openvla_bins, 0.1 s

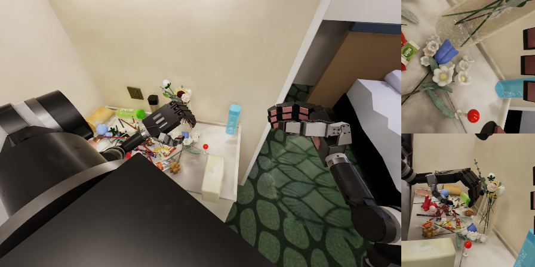R 251 -32 524, -59 -81 -1, 2 -3 100, 83, tips -31 89 164, -3 175 199, -8 199 174, -6 219 146. L -80 -8 787, 92 39 8, -27 75 -60, 67, tips -24 -98 157, -16 -167 177, -23 -189 152, -22 -206 123. Base. Head 39 49. Camera 787, 0 -66 -75

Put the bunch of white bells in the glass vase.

128 128 128 128 128 128 180 128 128 128 128 128 128 128 128 128 128 128 128 131 129 135 132 122 145 139 128 128 128 128 128 128 128 128 128 128 128 128 128 128 128 128 128
